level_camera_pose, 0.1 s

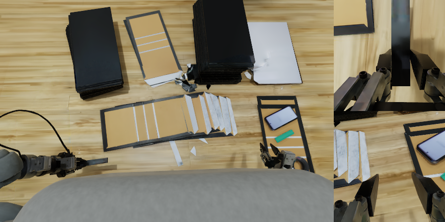R 468 799 94, 6 63 77, 100 0 -7, 45. L -332 826 16, 42 91 6, 13 1 -99, 23. Camera 946, 3 95 30, 100 -3 0
R617700274506563577600500493045 L417706254542591506513501401023

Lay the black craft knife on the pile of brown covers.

R611697272492564577599500510045 L426706255544590505512500401000
